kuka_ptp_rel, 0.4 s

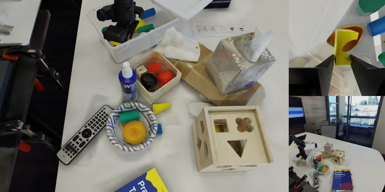R joints 35 151 106 -54 10 -118, 367 222 62, -3 -24 -97, 43 88 -22, 29. Camera 395 -276 614, 3 45 -89, 100 -7 0

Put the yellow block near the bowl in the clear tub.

PTP_REL {A1 1.48, A2 2.80, A3 4.57, A4 -2.04, A5 -0.75, A6 1.57}
GRIP(24.5)
